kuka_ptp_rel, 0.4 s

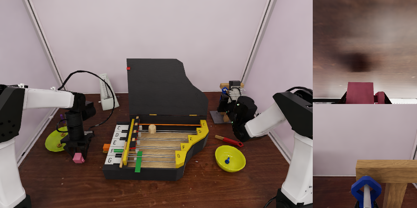R joints 11 109 40 70 10 0, 488 -341 164, 100 1 2, 1 -100 0, 14. L joints -18 111 75 -76 7 -14, 240 304 42, -39 0 -92, -3 -100 2, 38. Camera -163 -8 630, 78 -1 -62, -2 -100 -1

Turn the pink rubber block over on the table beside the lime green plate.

R: GRIP(0.0)
L: PTP_REL {A1 0.14, A2 0.92, A3 -0.92, A4 1.70, A5 0.17, A6 0.13}
L: GRIP(0.0)
